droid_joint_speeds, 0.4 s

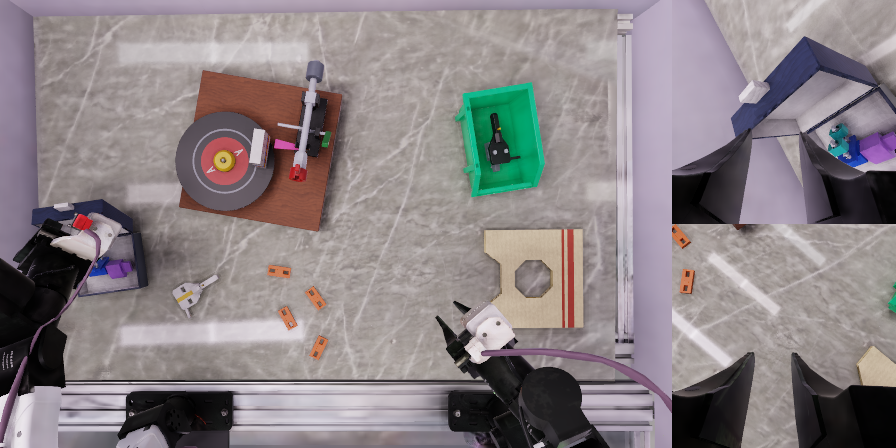R joints 24 47 43 -33 -13 -8, 222 -165 190, 62 53 -57, 65 -76 -1, 31. L joints 21 76 52 -21 8 62, 342 441 147, 71 11 -70, -46 -67 -58, 39. Camera 359 1 856, 0 1 -100, 0 -100 -1

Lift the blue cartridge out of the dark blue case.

[0.00, 0.00, 0.00, 0.00, 0.00, 0.00, 0.63, 0.12, 0.08, -0.04, 0.05, 0.06, -0.61, 0.55]
